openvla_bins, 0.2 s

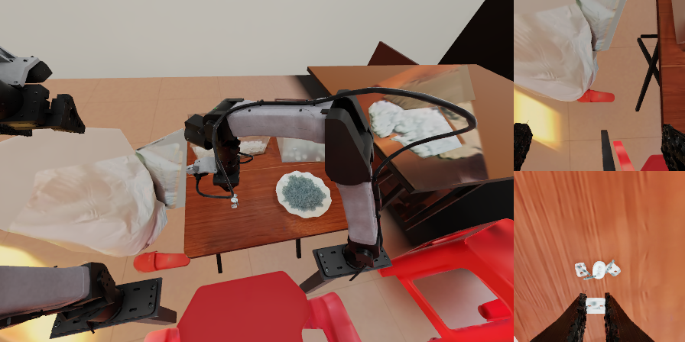R -86 48 595, -7 64 76, -1 -77 64, 16. L -402 -84 385, -12 24 96, 99 -8 15, 94. Camera 577, 7 -64 -77

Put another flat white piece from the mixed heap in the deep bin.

154 97 128 126 143 147 34 128 128 128 128 128 128 255
